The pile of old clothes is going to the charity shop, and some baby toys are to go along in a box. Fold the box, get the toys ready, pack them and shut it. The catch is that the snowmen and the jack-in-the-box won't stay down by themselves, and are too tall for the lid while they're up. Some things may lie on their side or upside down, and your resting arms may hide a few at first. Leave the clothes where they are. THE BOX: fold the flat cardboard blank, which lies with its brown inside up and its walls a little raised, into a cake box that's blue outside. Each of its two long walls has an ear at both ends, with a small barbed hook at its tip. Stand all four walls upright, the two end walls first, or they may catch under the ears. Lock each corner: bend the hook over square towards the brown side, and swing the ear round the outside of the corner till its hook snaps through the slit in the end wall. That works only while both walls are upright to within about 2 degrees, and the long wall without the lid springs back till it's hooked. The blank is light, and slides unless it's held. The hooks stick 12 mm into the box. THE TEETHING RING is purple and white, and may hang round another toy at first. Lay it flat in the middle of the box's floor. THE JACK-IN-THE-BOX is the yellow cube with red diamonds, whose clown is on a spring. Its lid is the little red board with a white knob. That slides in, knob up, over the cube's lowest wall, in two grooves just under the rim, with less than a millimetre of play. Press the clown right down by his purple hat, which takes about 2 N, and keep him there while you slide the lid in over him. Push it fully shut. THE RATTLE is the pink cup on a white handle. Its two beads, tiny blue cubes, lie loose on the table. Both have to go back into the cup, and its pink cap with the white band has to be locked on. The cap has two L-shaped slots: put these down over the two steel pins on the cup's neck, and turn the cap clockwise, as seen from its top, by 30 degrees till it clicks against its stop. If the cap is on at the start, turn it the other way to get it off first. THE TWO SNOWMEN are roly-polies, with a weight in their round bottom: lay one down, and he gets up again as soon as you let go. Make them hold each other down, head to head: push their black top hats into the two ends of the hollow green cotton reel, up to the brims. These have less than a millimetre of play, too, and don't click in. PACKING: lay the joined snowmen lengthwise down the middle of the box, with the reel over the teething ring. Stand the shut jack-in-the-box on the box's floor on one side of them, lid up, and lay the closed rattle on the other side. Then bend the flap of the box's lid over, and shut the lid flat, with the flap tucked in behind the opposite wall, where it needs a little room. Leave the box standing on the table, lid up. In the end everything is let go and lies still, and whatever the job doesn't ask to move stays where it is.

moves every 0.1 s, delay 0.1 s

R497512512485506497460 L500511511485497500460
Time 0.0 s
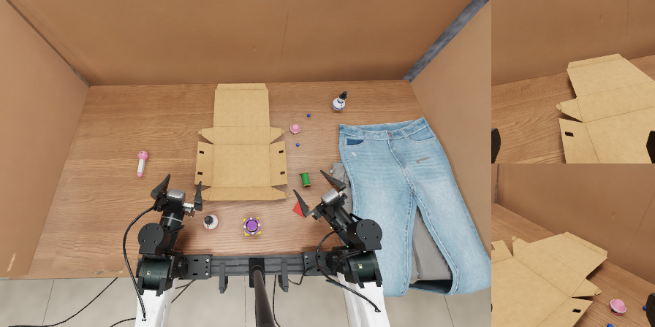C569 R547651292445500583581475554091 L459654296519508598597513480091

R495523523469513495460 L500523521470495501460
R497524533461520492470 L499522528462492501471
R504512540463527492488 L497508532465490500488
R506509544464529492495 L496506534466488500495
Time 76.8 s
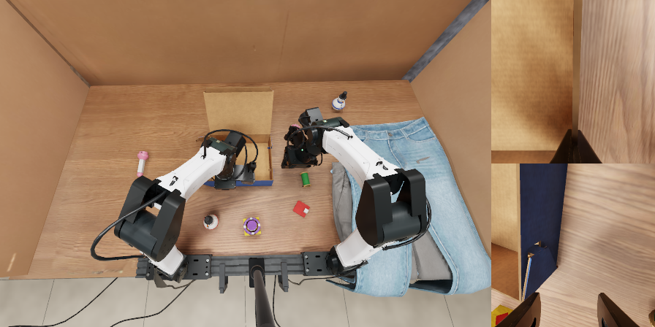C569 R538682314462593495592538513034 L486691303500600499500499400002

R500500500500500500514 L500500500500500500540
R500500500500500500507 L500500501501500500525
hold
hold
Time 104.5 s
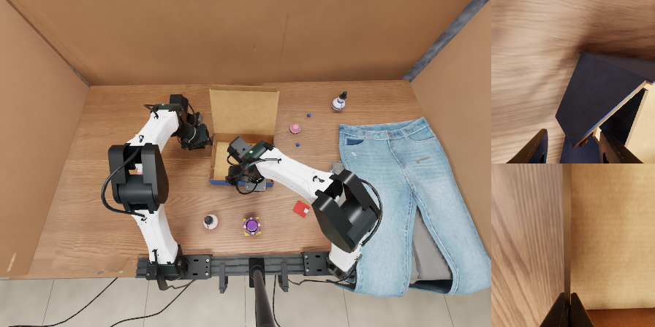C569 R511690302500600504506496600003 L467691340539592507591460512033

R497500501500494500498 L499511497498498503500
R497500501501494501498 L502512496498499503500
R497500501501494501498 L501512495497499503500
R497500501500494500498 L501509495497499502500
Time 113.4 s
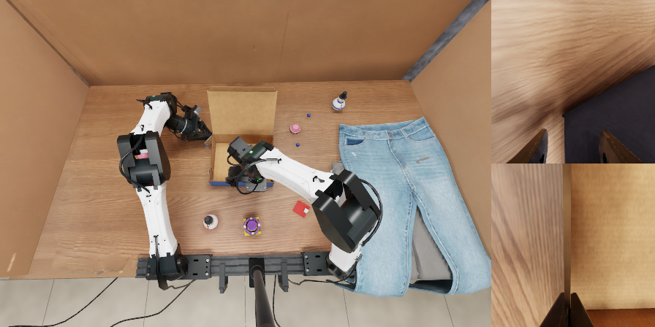C569 R511690302500600504503496600003 L467695351569572499572431497034

R497500502501497501498 L511496496499501497500
R496500502501497501498 L510496496499501497500
R496500503501497501498 L510497497499501497500
R496500503501497501498 L509499498499501497500
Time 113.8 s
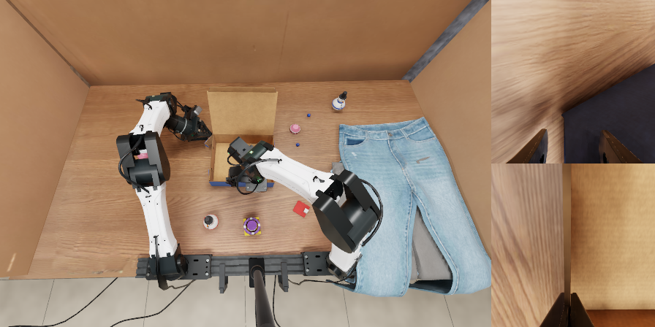C569 R511690302500600503503497600003 L467694351570572499571430497034

R496500503501497501498 L509499498499501497500
R496500503501497501498 L509499498499501497500
R496500503501497501498 L509499498499501497500
R496500503501497501498 L509499498499501497500
R496500503501497501498 L509499498
R496500503501497501498 L509499498
R496500503501497501498 L509499498
R496500503501497501498 L509499498
R496500503501497501498 L497498502499500504500
R495500503501497501498 L485497505499500510500
R496500503501497501498 L476496504499497517500
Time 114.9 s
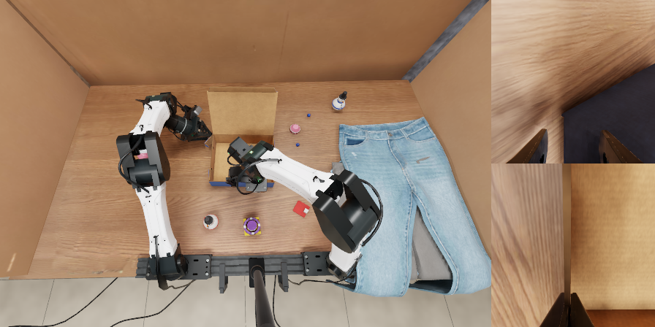C569 R511690302500600503503497600003 L467693350569572497572431498034

R495500504501497501498 L469499505501495522500
R495500504501497501498 L465501495501490529500
R496500504501497501498 L463502485500485533500
R496500504501497501498 L472503484499485530500
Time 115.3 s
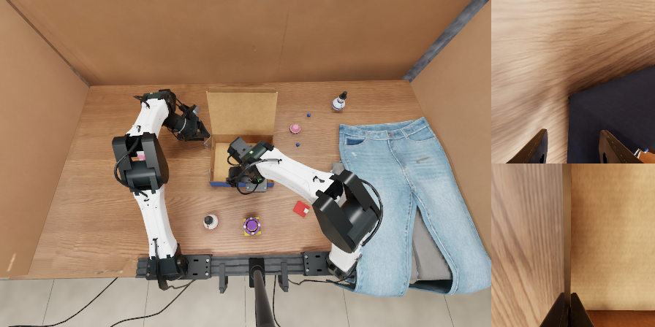C569 R511690302500600503503497600003 L463690346556583501583444500034

R496500504501497501498 L481505487497487524500
R496500504501497501498 L491510492497490517500
R496500504 L497513496498492513500
R496500504 L498512501499493510500
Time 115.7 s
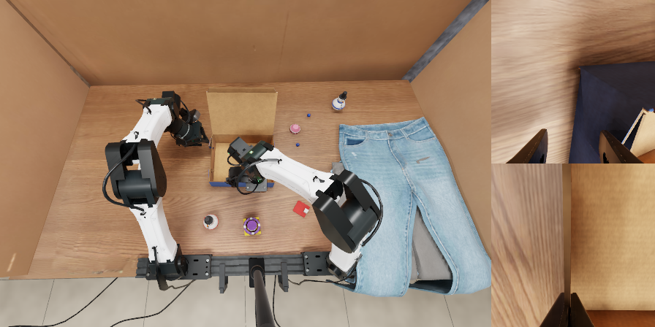C569 R511690302500600503503497600003 L464690341544590503590456506034

R496500504 L501509503499495508500
R496500504 L506510503499497506500
R496500504 L510510503499499505500
R496500504 L513510502499499503500
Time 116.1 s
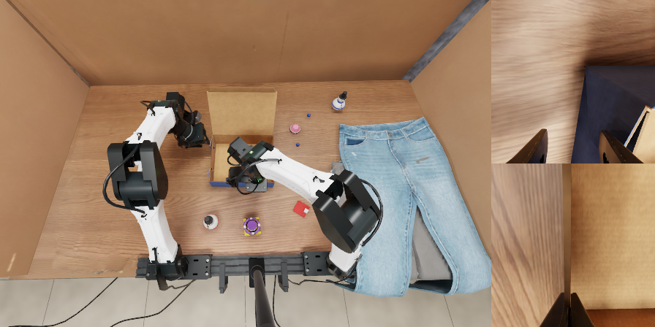C569 R511690302500600503503497600003 L465691341539592504592461508034

R496500504 L514510502
R495500504501497501498 L509509503
R495500503501497501498 L509507504
R495500504501497501498 L509506504
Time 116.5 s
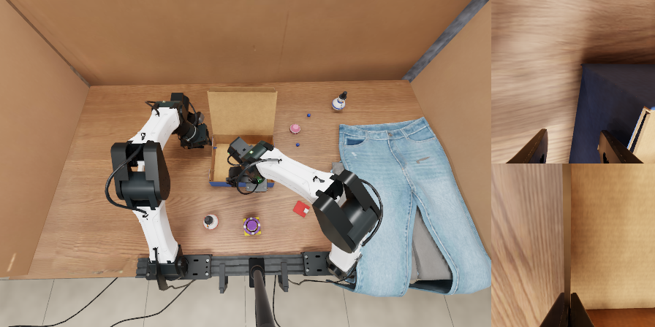C569 R511690302500600503503497600003 L466692340537593503593463508034

R495500504501497501498 L509506504
R495500504501497501498 L509506504
R495500504501497501498 L509506504
R495500503501497501498 L508506503
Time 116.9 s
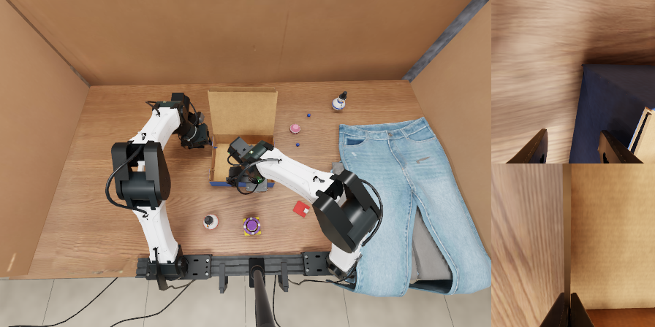C569 R511690302501600503503497600003 L466692341536593504593464508034

R495500503501497501498 L508505503
R495500503501497501498 L508505503
R495500503501496501498 L507505502
R494500503501496501498 L505505501
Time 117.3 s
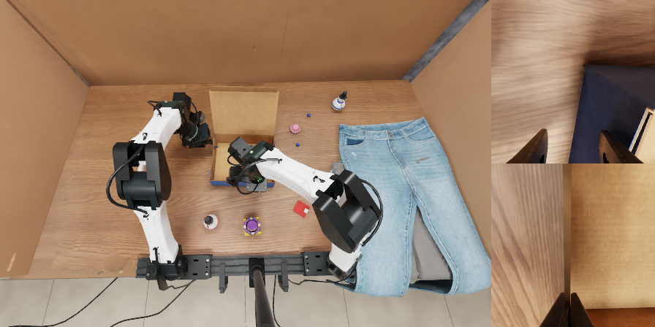C569 R512690302501600503504497600003 L467692341535593504593464509034

R494500503501496501498 L505505501
R494500503501495501498 L505505501
R494500503501495501498 L505505501
R494500503501495501498 L505505501
R494500503501495501498 L505505501
R494500503501495501498 L505505501
R494500503501495501498 L505505501
R494500503501495501498 L505505501
R494500503501495501498 L505505501
R494500503501495501540 L505505501
R494500503501495501540 L504505501
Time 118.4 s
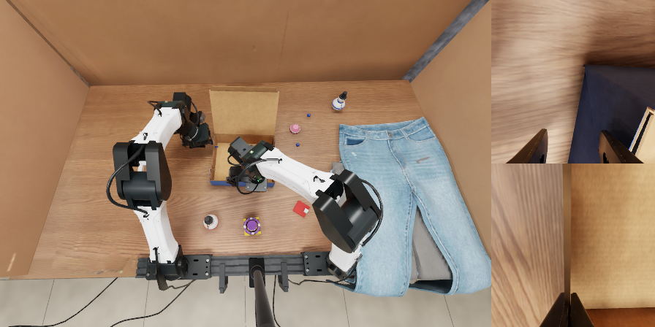C569 R511691302501600503503497600018 L469692341537593504592462508034

R495497502501497502537 L498506501
R495491504502499503516 L481508504500497504500
R495490503502501503507 L477508505500497505500
R496491503502501503500 L480506504500497505500
